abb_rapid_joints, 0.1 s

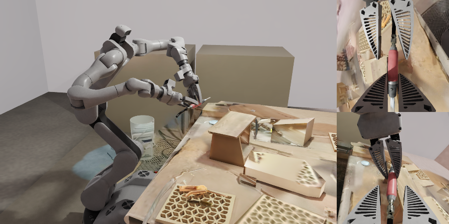R joints -95 -59 36 -148 30 -27 26, 455 -132 317, 66 61 -43, 75 -50 44, 65. L joints -42 45 90 -142 -11 57 -45, 488 -77 320, 43 -44 -79, -65 46 -61, 26. Base. Camera 614 -1765 867, -17 92 -34, 98 18 0
T_ROB_R: MoveAbsJ [-95.4,-58.6,35.9,-148.5,30.4,-27.1,26.5], vmax, fine, tool0;
T_ROB_R: g_MoveTo 65.1;
T_ROB_L: MoveAbsJ [-42.1,45.2,89.8,-141.6,-11.4,57.2,-44.6], vmax, fine, tool0;
T_ROB_L: g_MoveTo 26.2;
Set_base [0.0,0.0,0.0];

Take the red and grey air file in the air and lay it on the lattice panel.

T_ROB_R: g_MoveTo 63.8;
T_ROB_L: g_MoveTo 10.1;
Set_base [-0.2,0.0,0.0];
